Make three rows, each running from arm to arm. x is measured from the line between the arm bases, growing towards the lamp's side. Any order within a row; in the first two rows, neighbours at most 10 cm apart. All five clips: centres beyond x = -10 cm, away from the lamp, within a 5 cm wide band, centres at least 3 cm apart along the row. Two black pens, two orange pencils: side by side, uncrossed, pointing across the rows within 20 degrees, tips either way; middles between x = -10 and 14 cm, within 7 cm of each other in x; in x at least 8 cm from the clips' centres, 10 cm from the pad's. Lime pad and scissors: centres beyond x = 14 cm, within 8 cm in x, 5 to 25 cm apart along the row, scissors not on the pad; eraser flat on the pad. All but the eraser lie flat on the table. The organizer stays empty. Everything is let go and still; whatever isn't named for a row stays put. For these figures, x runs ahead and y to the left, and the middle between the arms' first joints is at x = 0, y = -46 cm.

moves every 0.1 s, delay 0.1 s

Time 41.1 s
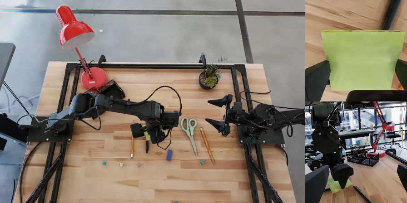C566 R555707333403497524524509597080 L499748326500600500403500474071

L503499563501511500500
L502500563501511500500
L503498563501511499500
L502503555500510500500
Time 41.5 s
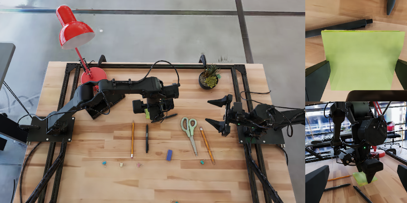C566 R555707333403497524524509597080 L500748352500600500401500489071

L501506548500508500500
L501512531500505500500
L501517516500503500500
L501517506
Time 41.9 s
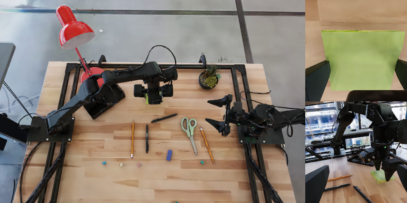C566 R555707333403497524524509597080 L501751369500600500400500499071

L500516501
L499510501
L499505501
hold
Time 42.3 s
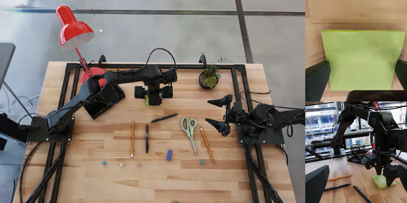C566 R555707333403497524524509597080 L501757370500600500400500499071

hold
hold
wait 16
R500501498500499498460 L500500500500500500514
R500502497501499497460 L500499500501500500509
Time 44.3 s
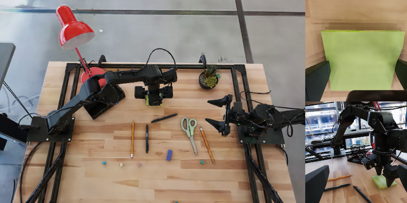C566 R555707332403498524524509597074 L501757370500600500400500499072

R499507489504495490471 L500499500500500500506
R499512483506491482491 L500497500
R499520474509487473500 L500490499
R499527467510483468500 L499485499
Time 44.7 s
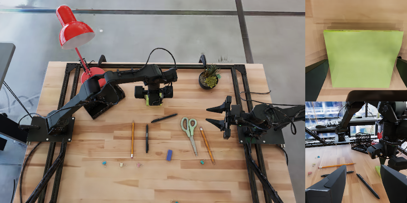C566 R555711327402515516516500599039 L501756370501600501400501499078

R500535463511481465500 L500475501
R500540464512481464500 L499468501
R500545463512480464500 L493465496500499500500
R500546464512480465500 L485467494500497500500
